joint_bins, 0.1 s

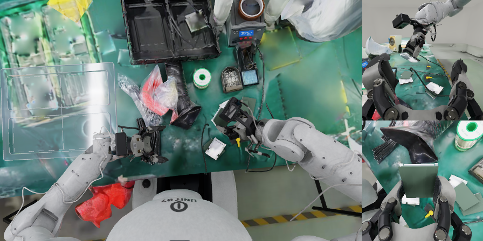R joints -30 -11 9 -127 -10 -6 33, 307 -137 167, 22 66 -72, 78 -56 -28, 52. L joints 86 -51 -49 -90 91 -41 64, 235 54 216, 9 -92 39, -100 -9 1, 94. Camera 287 -13 977, 3 2 -100, -1 -100 -2

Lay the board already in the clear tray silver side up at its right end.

126 130 127 128 121 116 116 25 128 128 128 128 128 128 128 198
